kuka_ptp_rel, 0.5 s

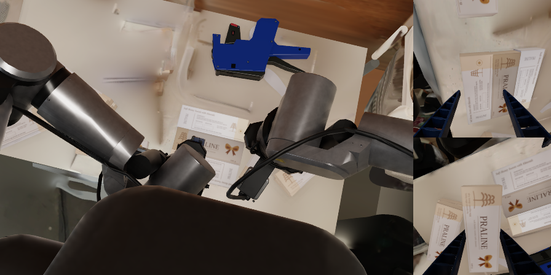R joints -77 -48 93 -108 111 -66 13, 298 -106 90, -1 0 -100, 31 95 0, 51. L joints -72 29 -103 -117 -144 -76 60, 238 36 49, 25 0 -97, 97 1 25, 69. Camera 142 -15 915, 18 5 -98, 25 -97 0

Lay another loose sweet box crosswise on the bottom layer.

R: PTP_REL {A1 -3.09, A2 21.58, A3 0.14, A4 15.36, A5 -1.31, A6 -2.28, A7 -10.09}
R: GRIP(9.7)
L: PTP_REL {A1 3.67, A2 29.49, A3 1.78, A4 -6.37, A5 11.10, A6 16.10, A7 20.80}
L: GRIP(69.8)
